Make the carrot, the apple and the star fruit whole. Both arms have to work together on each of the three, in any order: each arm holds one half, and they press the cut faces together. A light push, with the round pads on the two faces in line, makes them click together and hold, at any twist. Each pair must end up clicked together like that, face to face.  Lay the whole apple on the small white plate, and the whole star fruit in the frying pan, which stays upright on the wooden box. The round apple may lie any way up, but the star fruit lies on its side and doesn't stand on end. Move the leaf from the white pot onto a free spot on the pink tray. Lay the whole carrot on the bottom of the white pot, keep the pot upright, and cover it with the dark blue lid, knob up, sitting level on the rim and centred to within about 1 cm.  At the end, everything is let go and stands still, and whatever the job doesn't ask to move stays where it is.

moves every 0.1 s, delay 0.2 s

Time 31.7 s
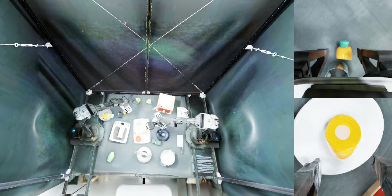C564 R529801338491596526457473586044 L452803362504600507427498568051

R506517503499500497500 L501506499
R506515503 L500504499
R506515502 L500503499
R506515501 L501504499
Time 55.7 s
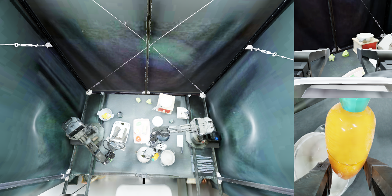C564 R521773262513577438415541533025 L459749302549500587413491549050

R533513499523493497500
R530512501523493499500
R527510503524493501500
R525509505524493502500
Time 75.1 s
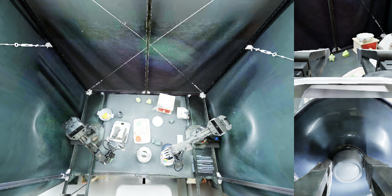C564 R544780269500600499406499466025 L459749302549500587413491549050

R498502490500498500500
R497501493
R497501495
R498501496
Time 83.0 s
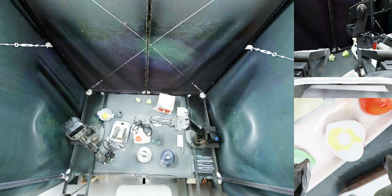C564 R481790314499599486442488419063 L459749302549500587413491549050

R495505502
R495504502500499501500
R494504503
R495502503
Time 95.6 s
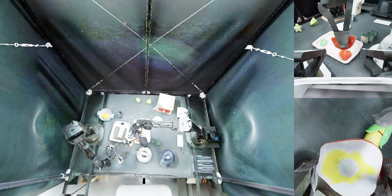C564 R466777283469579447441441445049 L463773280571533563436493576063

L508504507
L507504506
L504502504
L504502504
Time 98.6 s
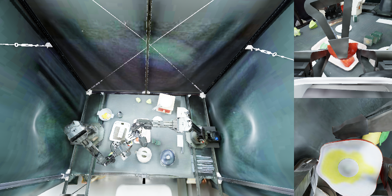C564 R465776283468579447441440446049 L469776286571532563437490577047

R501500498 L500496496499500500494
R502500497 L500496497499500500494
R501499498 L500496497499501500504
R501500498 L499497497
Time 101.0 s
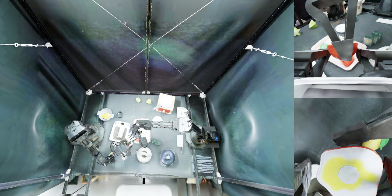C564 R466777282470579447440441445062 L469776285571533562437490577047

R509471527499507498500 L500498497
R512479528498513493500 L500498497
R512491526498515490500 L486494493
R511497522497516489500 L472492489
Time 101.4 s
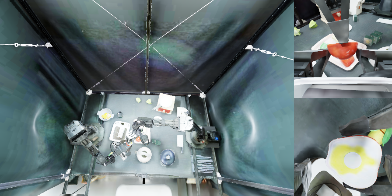C564 R469772286473580447436443448062 L469776286571533562437490577046

R509500515498511492500 L473493489
R509504513498510492496 L471497498
R509505513498512490500 L467499509
R508504513499511492500 L472500509
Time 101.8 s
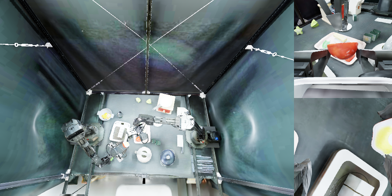C564 R472772291475582448422451461061 L461774283572533562438490578046

R508507514498512491500 L484500505
R509510513498514489500 L494501503
R510513514498516487500 L498501501
R511515514498517487500 L498501500
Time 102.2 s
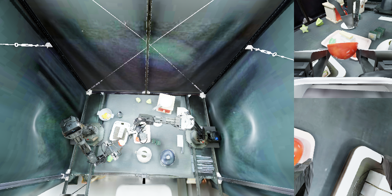C564 R475775293478583449412460473059 L454773285571533562438490577046

R511517514498517487500 L498501500
R512519514498517486500
R511519514498517486500
R512521514498517486500
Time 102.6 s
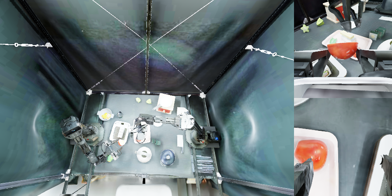C564 R478779296482585451403475493059 L454773286571533562437490577046

R512524512498517486500
R512525511498517486500
R509519510499512491500
R505517508500507495500
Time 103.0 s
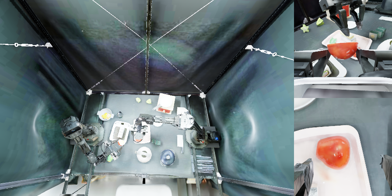C564 R482785298487587452401492513059 L453773285571533562437490577046

R504516507500504497500
R503517506500503498500
R503515505500503498500
R503513504500503498500
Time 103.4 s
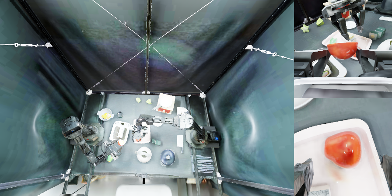C564 R483790299488587453402498521059 L453773285571533562437490577046

R503512504500502498500
R503512504
R503512503500502498500
R503510504
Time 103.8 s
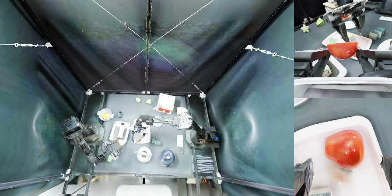C564 R483794299489588453403500523059 L453773285571533562437490577046

R502507504
R502506504
R502504504
R502503504
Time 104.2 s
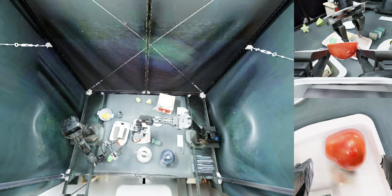C564 R484796299489588453403501524059 L453773285571533562437490577046

R502503504
R502503504
R502503504
R502503503
R502503504
R502504504
R502503503
R503503504
R502502504
R501502504
R501502502
R502502503
R502502503
R501502503
R501502503
R501501504
R502502503
R502502503
R501501503
R501502503
R501501504
R500501503
R501501503
R500511501
R499520500
R500518500
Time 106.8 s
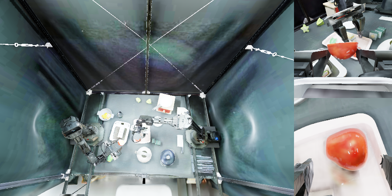C564 R484797299489588453403501524059 L453773285571533562437490577046

R500517498
R500516497
R500515496499499500500
R500513495
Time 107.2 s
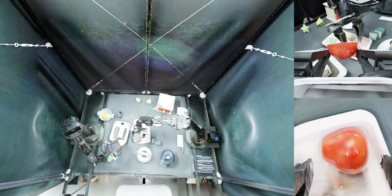C564 R483801299489588453403501525058 L453773285571533562437490577046

R501511496
R501511495
R501508496
R501509496
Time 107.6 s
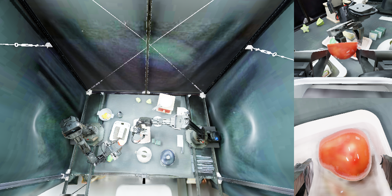C564 R483806298489588453403501526058 L453773285571533562437490577046

R501509496
R501509496
R502506496
R502505496
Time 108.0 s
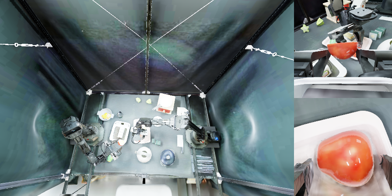C564 R483808298489587453403501526058 L453773285571533562437490577046

R503505496
R502505497
R502504497
R502504496
R502504497
R502505497
R502505497
R502504497
R502505496
R502505497
R502504497
R502505496
R502504494
R502504494500499500494
R502504494500499501494
R502503495500499500488
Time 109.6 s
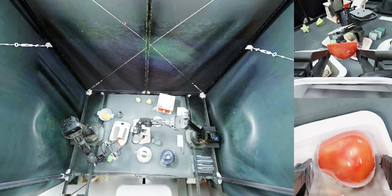C564 R483809298488587453403501526058 L453773285571533562437490577046

R502502497500499500488
R503502497500498500488
R503502497500498500488
R503502497500499499488
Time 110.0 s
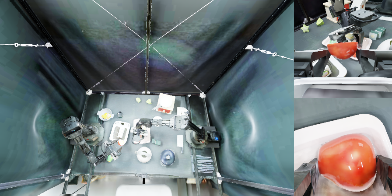C564 R482809297487587453403500526049 L453773285571533562437490577046

R503502497500499499494
R503502497500498500494
R503502497500498500494
R503502497500499499504
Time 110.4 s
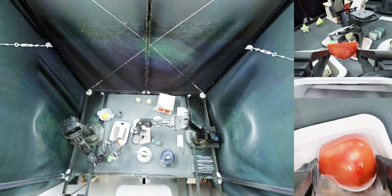C564 R482809297487587453403500526047 L453773285571533562437490577046

R503502496
R503502497
R503502496
R503502497
R503502497
R503502496
R503501496
R503502497
R503502497
R503502497
R503502497
R503502497
R503502497
R503502497
R503502496
R503502497
R503487497
R502471497
R501463498
R495454507495501505500
R494452513491503508500
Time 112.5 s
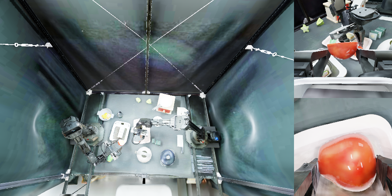C564 R484808296490587452403503526047 L453773285571533562437490577046

R493452520489505509500
R493455528488506511500 L510503511504495499500
R493457529488507512500 L519506522507490499500
R494463525489506511500 L523507528507487499500
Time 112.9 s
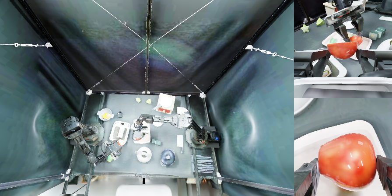C564 R483794299484581444404501529047 L454774286571532562437490577046

R496467523490506510500 L523507531506487499500
R497469522490505511500 L523507532507487498504
R497469523490506511500 L523509536508486499500
R498476518493505508500 L516506525505491499504
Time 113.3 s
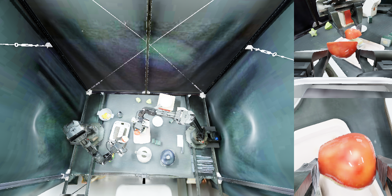C564 R481784307471571436407494536047 L461776294563526574428484567043

R499477518494505508500 L513506525504492499504
R499476518494504510500 L512506526504492499500
R499476517494504510500 L513507529505491500505
R499479519495505508500 L511506526504491500500
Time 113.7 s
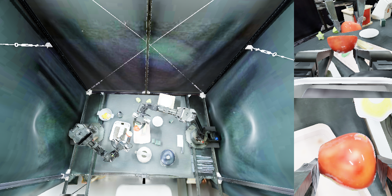C564 R479777313461561432410489542047 L466779303554520582421479557035

R500482514496504506500 L508504519503493500500
R499488508497502505500 L506502516502495500500
R498491505498502505500 L505501514501496499500
R498494504498502504500 L505500513501497499500
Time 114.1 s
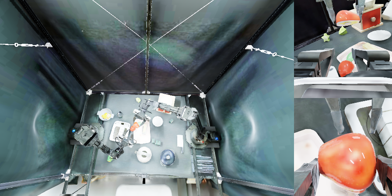C564 R479773318453555430413485547047 L469781310547516587417476550031

R497496504498502504500 L504500512501497499500
R498497505499502503500 L503500511501497499500
R498499505499502503500 L503500511501496499500
R498500505499502503500 L503500510501496500500
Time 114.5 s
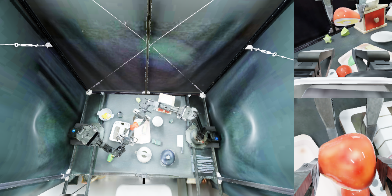C564 R477771319450551430414482548047 L471782314545514588415475547031

R498500504 L502500509500497499500
R500501504 L502499506
R500500504 L501499505
R501502504 L500499504
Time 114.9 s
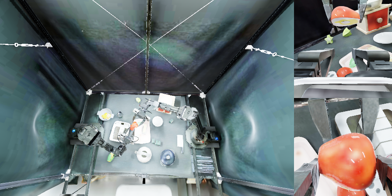C564 R477771319448549430415480549047 L471782317542513590414474544031

R501501503 L500499504
R500500504 L500499504
R500500504 L501499504
R501502504 L500500504
R501502504 L500499504
R501501504 L500499504
R501501504 L500499503
R500500504 L500500503
R501501504 L500500503
R501501504 L500499504
R512499511 L487492502499497499500
R524496517 L474486500498496499500
R525492518 L472484499498496499500
R529487519 L478491503496493498500
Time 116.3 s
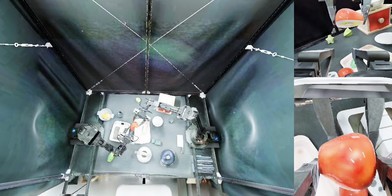C564 R478772320449549430415481549047 L470781317541513590413475543031

R534488517501500501500 L482497511495488498500
R534489515 L485500514494487498500
R536490516 L488499515493485496500
R539489513 L490500515493484496500
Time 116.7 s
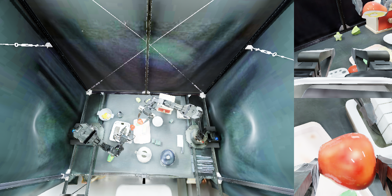C564 R488770326448549430415481550047 L463779318533517593410478536031

R537491512 L492500514493485496500
R538492510 L492501513493485496514
R541492508 L491503513492484495511
R539493507 L493502512493485495505
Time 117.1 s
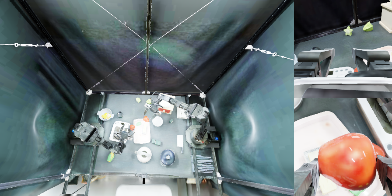C564 R499767329448549430415481550047 L460780322520522596404482524031

R539493505 L492503513492483495511
R541494502 L492505513491481495511
R529496501 L494503509494486496506
R515499501 L495504509494485496512
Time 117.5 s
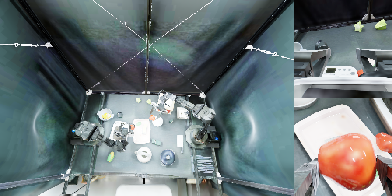C564 R512765332448549430415480550047 L457781326504530595401488508046

R506501499 L494506509492483495512
R503501500 L494507512490479493507
R502501499 L494507513490478493500
R502500499 L496507511490479493500
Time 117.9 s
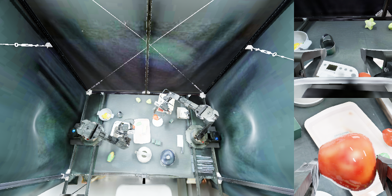C564 R519764332447549431416480550047 L455783329488538592401493490063

R502501499 L497507509491479493500
L498506509491479493500
R502501500 L499506509490479492500
R502501499 L500505509490479492500
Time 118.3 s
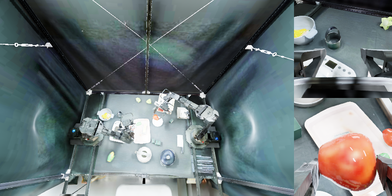C564 R519764332447549431416480550047 L453786333470550581406499466064

R502501500 L502505508490479492500
L504504508491479491500
L504504508491479491500
R502501499 L506502509491479491500
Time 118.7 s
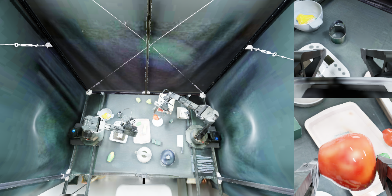C564 R519764332447549431416480550047 L453788336455563563419502441064

R502501499 L507502509491479491500
R502501499 L508500509491480490500
L508500508492483491500
L507499507493487492500
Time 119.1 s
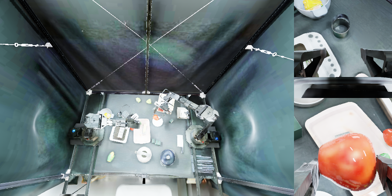C564 R519764332447549430416480550047 L455789338449574544436502423064

L507498506495489494500
L507498506496490494500
L507498506496490494500
L506497507496490494500
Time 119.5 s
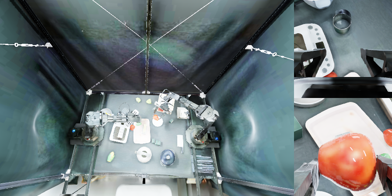C564 R519764332447549430416480550047 L458790340449581531449500414064

L505497506497492495500
L504498503498495497500
L502498502499497498500
L502498500
